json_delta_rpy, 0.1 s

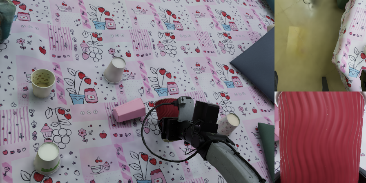R 242 -356 79, 58 -22 -78, -35 -94 0, 70. L 269 277 322, 46 1 -89, 3 -100 0, 98. Camera 76 199 846, 32 -53 -79, -50 -80 33

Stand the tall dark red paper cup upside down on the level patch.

{"right": {"position": {"x": -0.6, "y": 3.0, "z": 3.6}, "rotation": {"roll": 1.1, "pitch": 0.5, "yaw": -0.5}, "grip": 0.70}}
